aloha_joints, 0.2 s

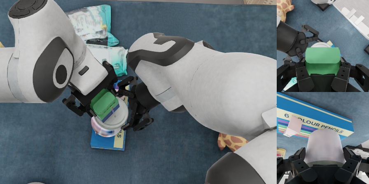R joints 21 -4 5 -161 73 133 -13, 257 6 120, -24 66 -71, -94 -34 0, 81. L joints -14 -35 -13 -159 -31 116 81, 250 42 249, -23 -28 -93, -73 69 -3, 58. Camera 21 -49 1027, 31 0 -95, 1 -100 0
[-0.242, -0.605, -0.224, -2.778, -0.542, 2.018, 1.410, 0.68, 0.363, -0.078, 0.085, -2.818, 1.279, 2.320, -0.226, 0.95]

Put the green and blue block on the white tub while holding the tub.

[-0.240, -0.531, -0.233, -2.765, -0.551, 2.050, 1.400, 0.21, 0.363, -0.037, 0.085, -2.784, 1.278, 2.317, -0.235, 0.49]
